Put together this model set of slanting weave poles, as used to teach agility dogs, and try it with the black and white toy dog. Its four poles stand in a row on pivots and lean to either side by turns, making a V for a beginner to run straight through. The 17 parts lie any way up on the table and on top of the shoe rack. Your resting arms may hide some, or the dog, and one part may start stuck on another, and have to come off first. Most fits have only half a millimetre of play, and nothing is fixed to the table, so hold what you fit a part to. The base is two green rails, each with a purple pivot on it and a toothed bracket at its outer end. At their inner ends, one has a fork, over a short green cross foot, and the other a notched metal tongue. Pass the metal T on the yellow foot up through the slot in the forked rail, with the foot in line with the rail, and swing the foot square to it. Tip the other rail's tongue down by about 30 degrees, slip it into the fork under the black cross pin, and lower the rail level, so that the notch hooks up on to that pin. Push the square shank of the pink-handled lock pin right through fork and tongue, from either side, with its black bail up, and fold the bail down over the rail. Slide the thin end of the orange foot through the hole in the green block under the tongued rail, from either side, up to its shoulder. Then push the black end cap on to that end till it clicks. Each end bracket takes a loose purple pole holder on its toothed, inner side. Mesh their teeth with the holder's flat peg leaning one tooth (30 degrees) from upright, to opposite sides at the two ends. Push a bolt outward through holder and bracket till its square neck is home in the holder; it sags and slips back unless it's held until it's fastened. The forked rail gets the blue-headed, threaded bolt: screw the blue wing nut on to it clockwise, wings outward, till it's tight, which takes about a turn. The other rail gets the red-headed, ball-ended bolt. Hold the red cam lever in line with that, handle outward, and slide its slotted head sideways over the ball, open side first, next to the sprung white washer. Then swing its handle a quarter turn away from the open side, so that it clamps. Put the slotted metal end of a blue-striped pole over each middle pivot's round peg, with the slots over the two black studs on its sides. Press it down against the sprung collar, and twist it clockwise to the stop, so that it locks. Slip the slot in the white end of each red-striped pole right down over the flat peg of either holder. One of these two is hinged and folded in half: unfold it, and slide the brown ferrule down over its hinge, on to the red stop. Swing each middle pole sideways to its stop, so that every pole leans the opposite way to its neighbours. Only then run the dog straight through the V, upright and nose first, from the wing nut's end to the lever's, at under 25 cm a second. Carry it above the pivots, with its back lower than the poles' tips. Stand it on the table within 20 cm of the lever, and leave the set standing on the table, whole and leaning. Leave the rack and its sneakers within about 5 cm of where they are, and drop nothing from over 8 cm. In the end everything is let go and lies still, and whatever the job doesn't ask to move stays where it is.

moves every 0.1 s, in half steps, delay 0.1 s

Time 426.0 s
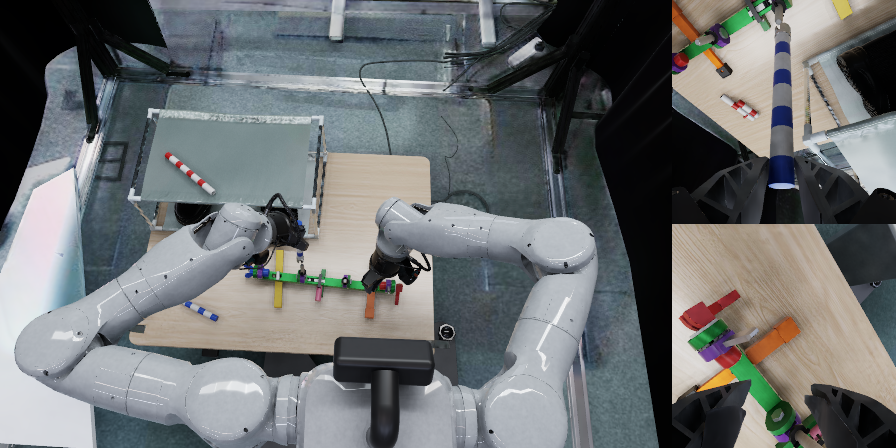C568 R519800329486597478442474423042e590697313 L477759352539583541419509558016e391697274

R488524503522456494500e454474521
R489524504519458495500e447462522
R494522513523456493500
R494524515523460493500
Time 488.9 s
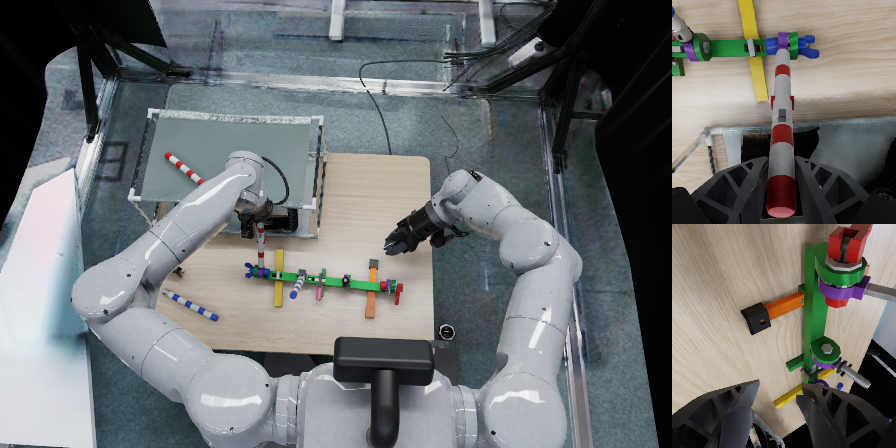C568 R527802355434570474480450416031e585704314 L451782364499600503401498513016e406703299

L497508507476500505490e541434555
L495508507472500505490e569360576
L490506502475500507490e611318581
L478502501483498508490e588364554
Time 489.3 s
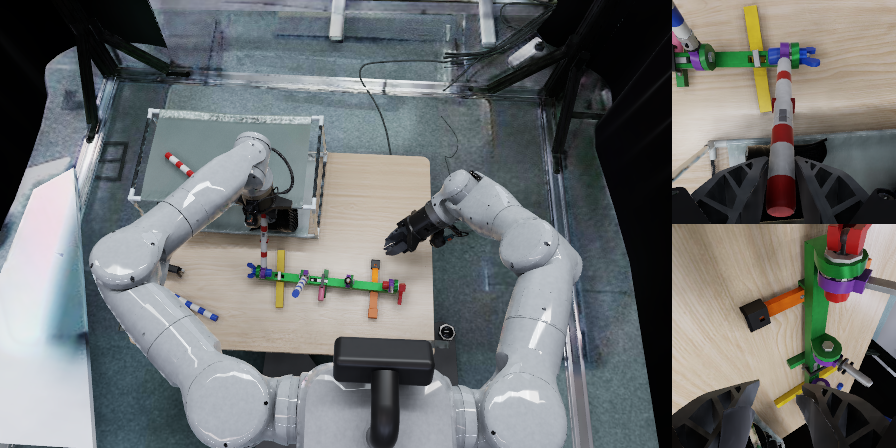C568 R527802355434570474480450416031e585704314 L455784365499600490401500515016e415691308

L462496501489496510490e559410530
L461496498494496508490e526458509
L471500501499500508490e501496498
L482502501e491510496
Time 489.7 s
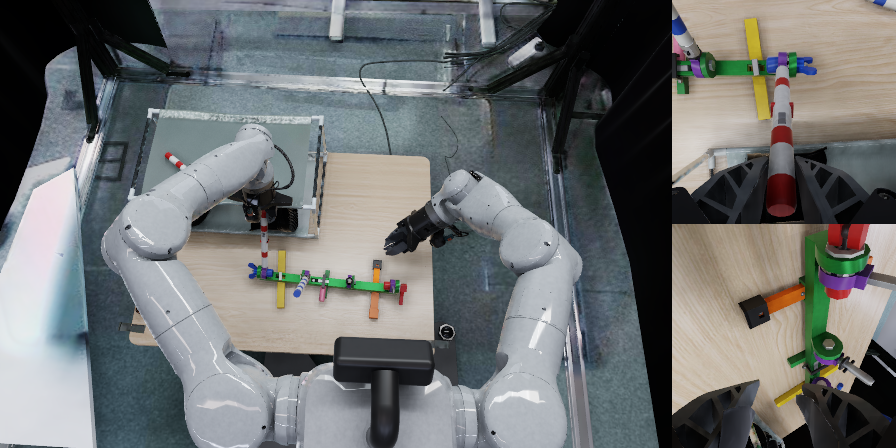C568 R527802355434570474480450416031e585704314 L452783365497599485401499512016e424677314

L489502500e488514497
L489502500e487514494
L489502500e486514496
L489502500e486514496
L489502500e485514495
L490502498e485514495
L490502498e485514495
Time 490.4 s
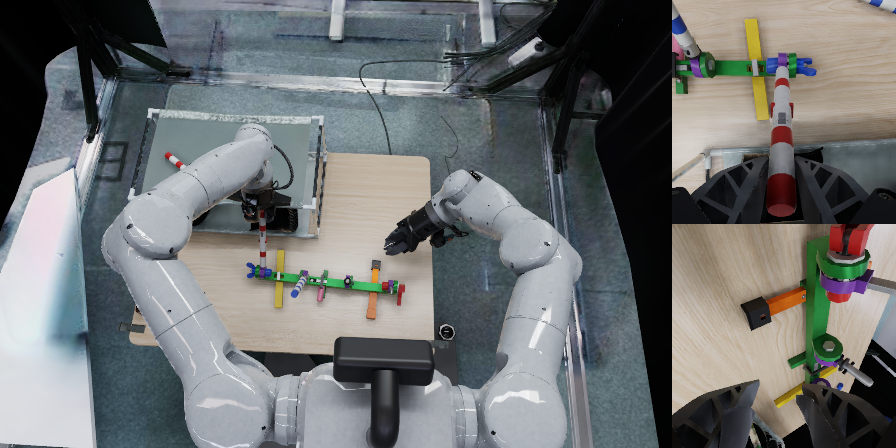C568 R527802355434570474480450416031e585704314 L452783365496599485401498513016e425677314

L494502499e486514496
L498502499e488512497
L497502497e486514496
L497502497e485514495
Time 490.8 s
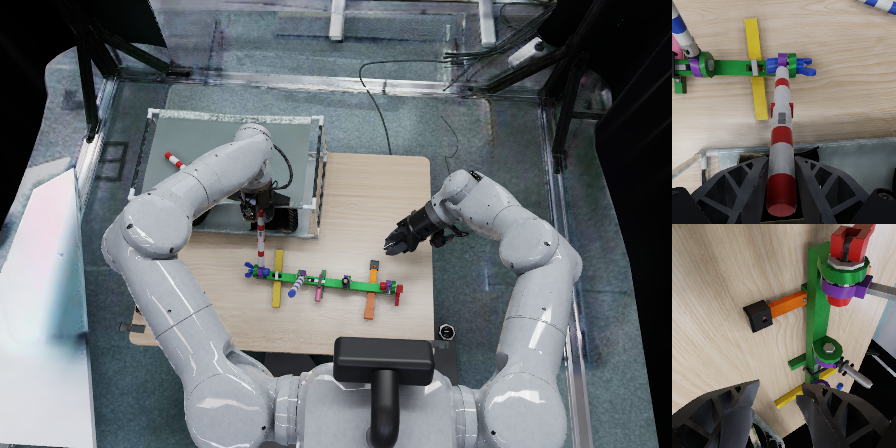C568 R527802355434570474480450416031e585704314 L451783366496599485401498513016e425677314

L496502498e486514496
Le488512497
L497502497e486514496
L499502497e486516496
